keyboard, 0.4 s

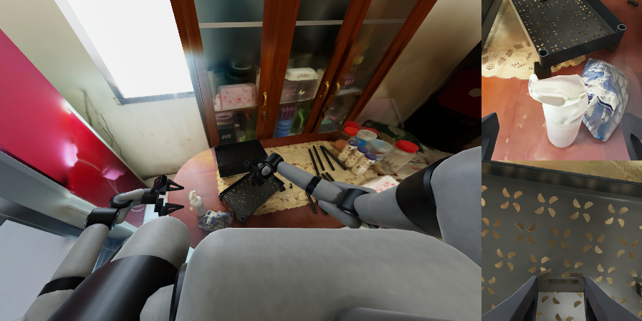R 80 625 436, -26 94 21, 65 1 76, 32. L -255 518 288, 83 50 25, 29 0 -96, 89. Base. Camera 691, 0 72 70, 100 0 0

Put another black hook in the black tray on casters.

R> a2 f11 w2 x13
